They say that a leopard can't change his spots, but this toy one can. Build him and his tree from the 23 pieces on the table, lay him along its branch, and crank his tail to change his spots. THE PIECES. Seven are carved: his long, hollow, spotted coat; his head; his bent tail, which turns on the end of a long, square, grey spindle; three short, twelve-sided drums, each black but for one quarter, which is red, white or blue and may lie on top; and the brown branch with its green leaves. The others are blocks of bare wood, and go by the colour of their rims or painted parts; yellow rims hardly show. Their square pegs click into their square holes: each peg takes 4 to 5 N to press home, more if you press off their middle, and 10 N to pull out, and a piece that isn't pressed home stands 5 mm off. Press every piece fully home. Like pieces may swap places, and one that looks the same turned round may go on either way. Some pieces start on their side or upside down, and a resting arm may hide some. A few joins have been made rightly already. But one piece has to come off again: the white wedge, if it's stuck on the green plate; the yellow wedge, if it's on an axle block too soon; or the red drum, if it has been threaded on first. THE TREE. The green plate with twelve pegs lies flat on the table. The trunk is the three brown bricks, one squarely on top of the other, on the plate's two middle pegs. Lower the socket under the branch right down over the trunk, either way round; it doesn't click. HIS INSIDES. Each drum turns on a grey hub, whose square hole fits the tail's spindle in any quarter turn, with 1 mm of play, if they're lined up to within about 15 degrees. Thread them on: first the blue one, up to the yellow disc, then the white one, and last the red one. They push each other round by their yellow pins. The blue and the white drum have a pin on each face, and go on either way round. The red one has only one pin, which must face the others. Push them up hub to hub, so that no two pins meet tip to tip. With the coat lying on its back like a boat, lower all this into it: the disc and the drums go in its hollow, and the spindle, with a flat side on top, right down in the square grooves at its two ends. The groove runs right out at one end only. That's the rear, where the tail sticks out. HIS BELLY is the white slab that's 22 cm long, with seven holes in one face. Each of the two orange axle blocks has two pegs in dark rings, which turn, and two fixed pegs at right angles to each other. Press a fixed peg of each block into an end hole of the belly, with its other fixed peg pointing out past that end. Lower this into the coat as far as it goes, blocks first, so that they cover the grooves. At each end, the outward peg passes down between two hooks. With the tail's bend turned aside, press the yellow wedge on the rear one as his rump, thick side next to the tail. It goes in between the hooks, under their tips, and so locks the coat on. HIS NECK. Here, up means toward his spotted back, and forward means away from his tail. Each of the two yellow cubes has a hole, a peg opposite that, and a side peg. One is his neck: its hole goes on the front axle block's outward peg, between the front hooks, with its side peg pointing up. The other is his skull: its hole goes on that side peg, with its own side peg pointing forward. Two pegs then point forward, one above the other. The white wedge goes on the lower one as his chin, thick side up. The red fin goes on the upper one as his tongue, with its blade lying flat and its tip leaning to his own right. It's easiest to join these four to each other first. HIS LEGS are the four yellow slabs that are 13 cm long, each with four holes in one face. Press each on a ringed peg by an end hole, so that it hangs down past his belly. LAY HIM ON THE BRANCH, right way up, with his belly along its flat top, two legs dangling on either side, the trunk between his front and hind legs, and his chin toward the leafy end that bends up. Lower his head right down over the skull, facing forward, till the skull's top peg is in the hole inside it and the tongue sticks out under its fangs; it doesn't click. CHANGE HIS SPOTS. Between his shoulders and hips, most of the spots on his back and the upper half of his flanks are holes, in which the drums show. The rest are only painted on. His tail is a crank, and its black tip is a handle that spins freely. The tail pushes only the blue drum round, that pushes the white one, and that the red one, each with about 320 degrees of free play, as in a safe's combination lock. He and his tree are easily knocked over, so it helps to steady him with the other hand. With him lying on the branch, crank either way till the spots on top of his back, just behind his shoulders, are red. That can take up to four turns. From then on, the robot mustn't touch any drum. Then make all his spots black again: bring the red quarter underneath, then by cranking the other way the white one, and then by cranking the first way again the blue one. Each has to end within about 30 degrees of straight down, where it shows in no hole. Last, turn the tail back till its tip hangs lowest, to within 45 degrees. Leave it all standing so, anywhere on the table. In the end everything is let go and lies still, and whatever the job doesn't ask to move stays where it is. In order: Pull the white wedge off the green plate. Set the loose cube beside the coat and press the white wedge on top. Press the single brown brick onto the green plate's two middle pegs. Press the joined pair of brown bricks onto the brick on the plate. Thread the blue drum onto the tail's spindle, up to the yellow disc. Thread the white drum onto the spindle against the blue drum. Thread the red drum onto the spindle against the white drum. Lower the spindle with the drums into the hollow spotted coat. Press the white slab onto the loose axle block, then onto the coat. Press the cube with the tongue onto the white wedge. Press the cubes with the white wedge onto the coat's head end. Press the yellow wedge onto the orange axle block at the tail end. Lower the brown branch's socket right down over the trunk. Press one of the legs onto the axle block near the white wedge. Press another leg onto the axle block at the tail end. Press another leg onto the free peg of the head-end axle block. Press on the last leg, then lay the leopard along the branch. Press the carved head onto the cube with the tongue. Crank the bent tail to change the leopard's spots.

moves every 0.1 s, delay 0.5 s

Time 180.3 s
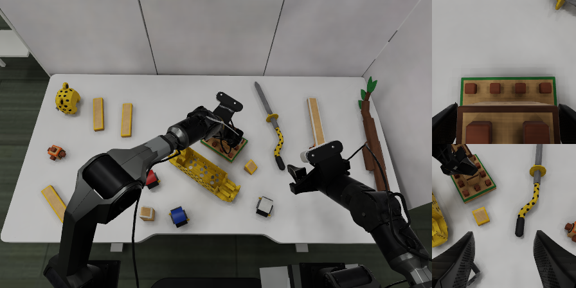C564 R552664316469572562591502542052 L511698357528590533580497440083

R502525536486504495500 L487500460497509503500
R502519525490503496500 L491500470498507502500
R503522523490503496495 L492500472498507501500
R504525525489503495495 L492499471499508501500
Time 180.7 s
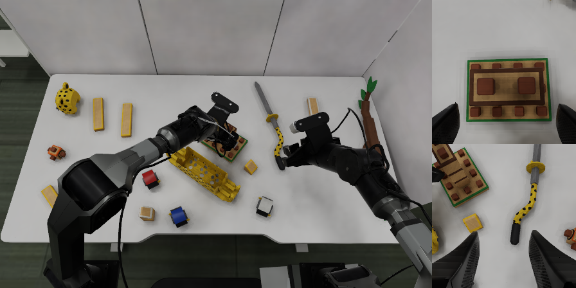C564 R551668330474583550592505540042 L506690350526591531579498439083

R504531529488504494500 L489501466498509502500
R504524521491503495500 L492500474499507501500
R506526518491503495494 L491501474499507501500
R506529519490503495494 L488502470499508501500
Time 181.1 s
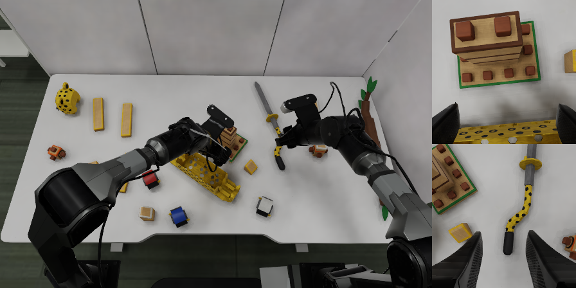C564 R551675341479590539593506536037 L501690338524594525574500433083

R506534522489504495500 L486503466498509501500
R507532518490504495500 L484505464498509501496
R507528514492504495500 L483505463498509501500
R507523511493503496500 L483505464498509501500
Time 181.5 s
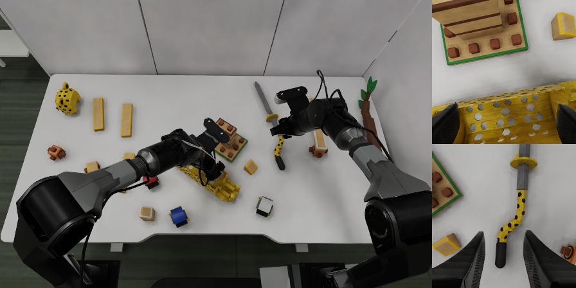C564 R552684350485594530594505532032 L497692328522595521568500427083

R505515506495502497500 L482506465498509502500
R504507501497501498500 L481507466498509502500
R503502499 L481507467498508501500
R503501499 L481507469498508501500
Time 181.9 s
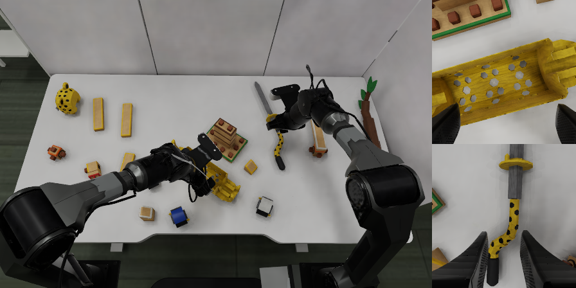C564 R553694356490597520596504529028 L491694317520597516561500421081

R503501499 L484506473499507500500
R503501499 L487504477499506500500
R503501499 L490503482499504500500
R503501499 L493502487500503499500
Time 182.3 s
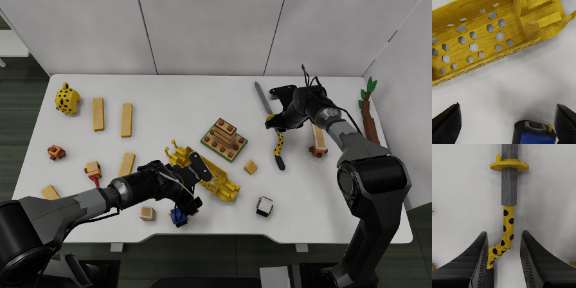C564 R554698358493598516596503527028 L483697305518598510552499415080

R502501499 L494501489500503499500
L496501491
L496501491500502499500
L497501492
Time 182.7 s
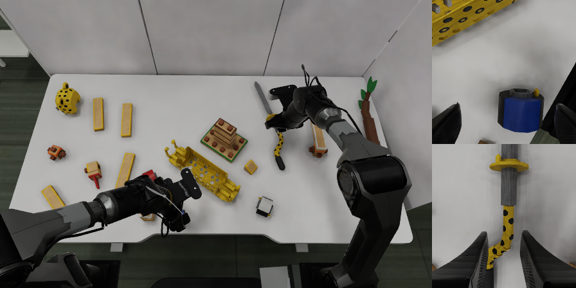C564 R554698358493598516596503527028 L477699297516598507546499411080

L497501492499502499500
L497500493
L497500494
L498500496
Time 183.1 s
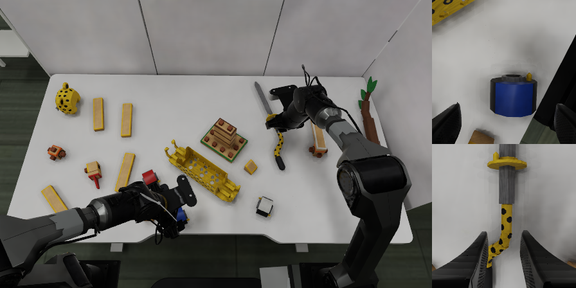C564 R554698358493599516596502527028 L474700293516599506543498410080

L500499498
hold
L501498499
L501498499
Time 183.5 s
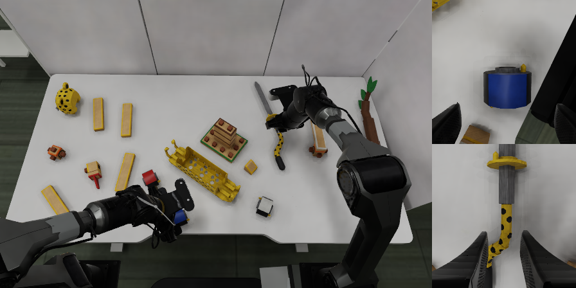C564 R555698358493599516596502527028 L473701291515599505541498409080

L501499499
L501499499
L502499500
L502499500
L502499500
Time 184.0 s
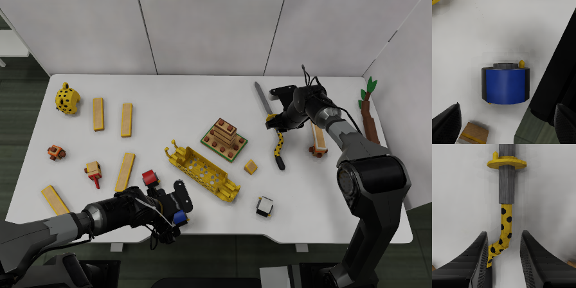C564 R555699358494599516596502527028 L472701290515599504541498409080

L502499500
L502499500
L501499499
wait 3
R501510502
R501519503
R501519504
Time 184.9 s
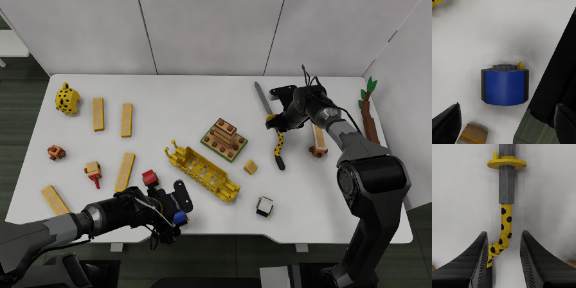C564 R555699358494599516596502527028 L472701290516599505541497409080

R501519504
R500518504
R500517504
R500514503
R500512502
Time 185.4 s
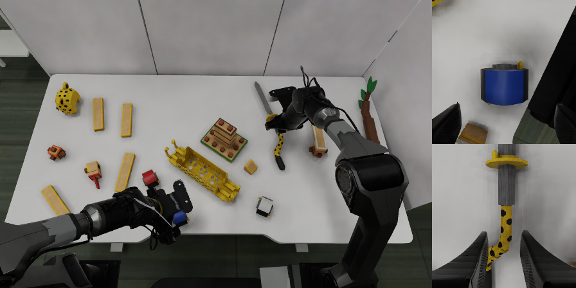C564 R555701358494599515596502527028 L472701290517599505541497409080

R500510502
R501510502
R500510502
R500511502
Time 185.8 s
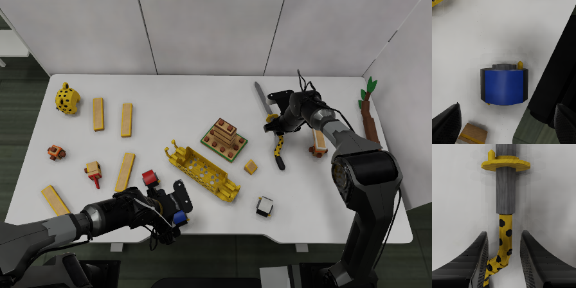C564 R555707360494599515596502526028 L472701290517599505541497409080

R500510501
R501506501
R501504500
R501502500
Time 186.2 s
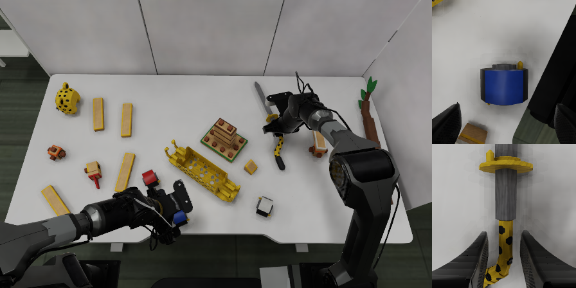C564 R554710360494599515596502526028 L472701290517599505541497409080

R500502500
R501502500
R501502500
R501502500
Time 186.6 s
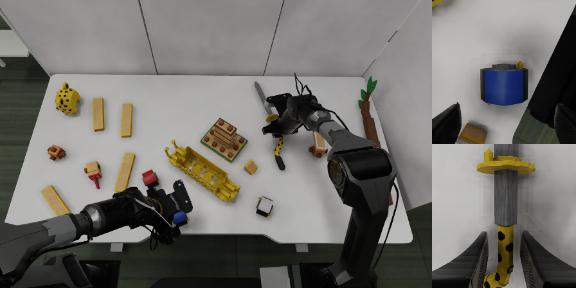C564 R554712360494599515596502526028 L472701290517599505541497409080

R500502500
R501502500
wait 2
R500501500500500500473
R500501500500500500473
R500501500500500500488
R500501500500500500489
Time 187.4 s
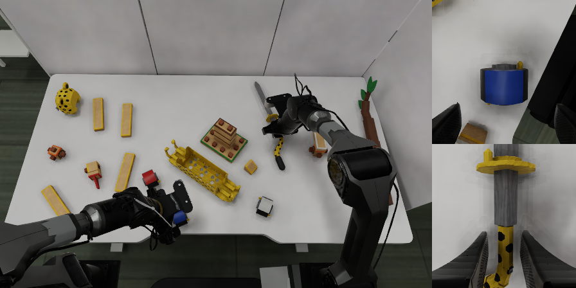C564 R554712360494599515596502526028 L472701290517599505541497409080

R500501500500500500489
R500501500500500500489
hold
hold
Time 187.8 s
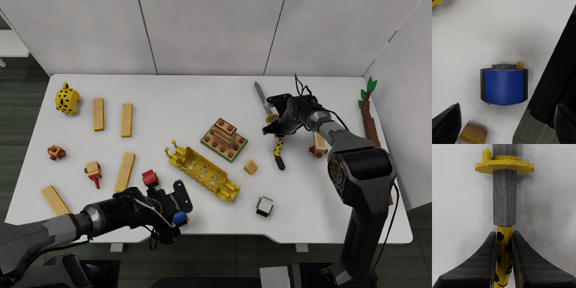C564 R555712360494599515596502526012 L472701290517599505541497409080

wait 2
R500489500
R500477500
R509469489500498500490
R517462480501496500490
R525470472501494500490
R527483468500493500490
R525492468500493500490
R522496469501493501490
R520496472503494501490
R518497475503495501490
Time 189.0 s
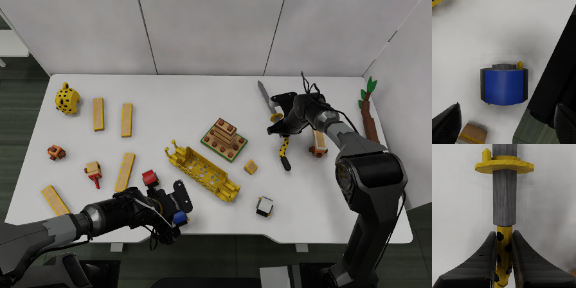C564 R558705356494599514596502528012 L472701290517599505541497409079

R510495486503496501490
R504502494503498502490
R501507499503499502490
R500509501
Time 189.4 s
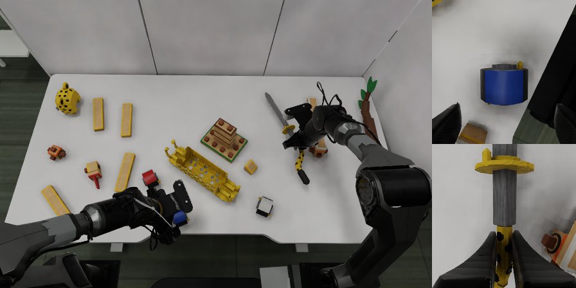C564 R567704344494599511594502535012 L472701290517599505541497409079

R499508501
R499508501
R498508501
R498508501
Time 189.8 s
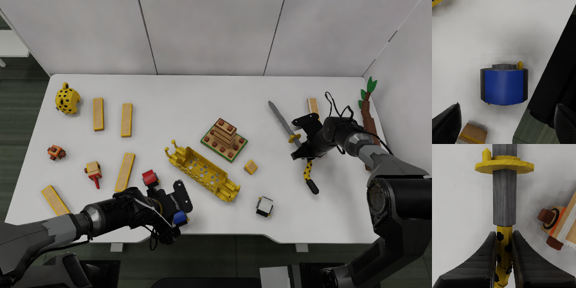C564 R571706338493599512592502539012 L472701290517599505541497409079

R498504501
R498504501
R498505502
R498506502
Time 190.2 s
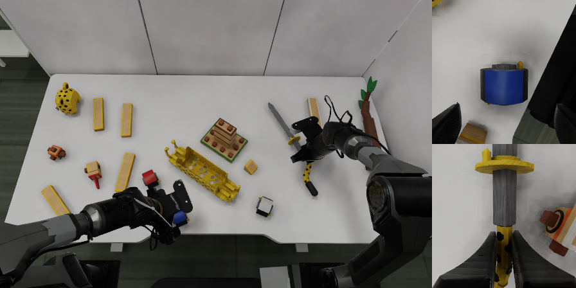C564 R572709338492599513592502540012 L472701290517599505541497409079

R498503501
R498501500
R499502500
R499502500
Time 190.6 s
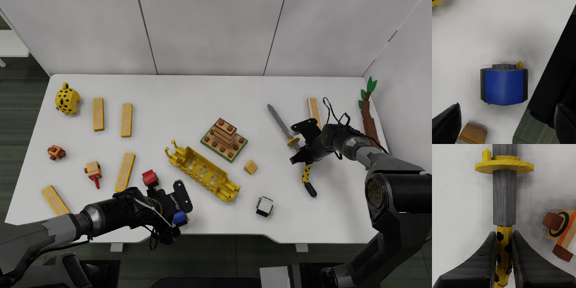C564 R572711338492599514592502540012 L472701290517599505541497409079

R498501500
R498502500
R498502500
R498501500
R498502500
R498502500
R498501500
R498501500
R499502500
R498502500
R498501500
R498501500
R498502500
R498502500
R499501500
R498501500
R498502500
R498502500
R498501500
R498501500
R498502500
R499498501
R500494503502500500490
R500495503
R500495503
R499495503501500501514
R499495503501500501513
R499495503501500501510
R499495503
R499495503
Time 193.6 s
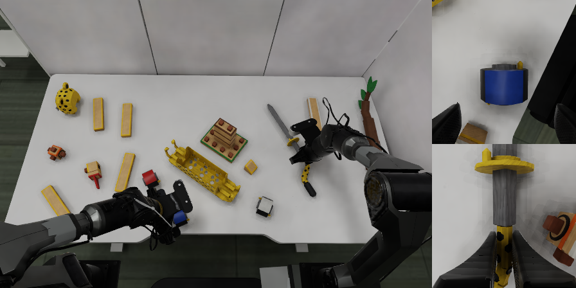C564 R572712338492599514592502539012 L472701290517598505541497409079

R499496502
R500488497
R501480492499500500500
R495475491497499493500
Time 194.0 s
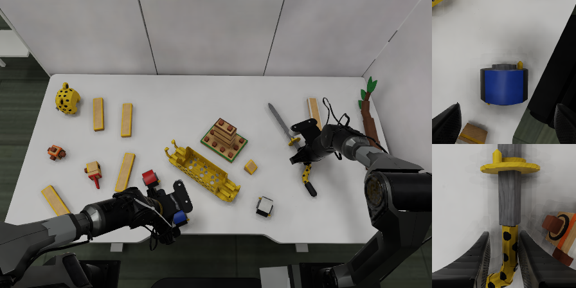C564 R572712339492599514592502540024 L472701290517598505541497409079

R490475491496499487500
R488484493496499481500
R489492493496499479500
R493494497499501478500
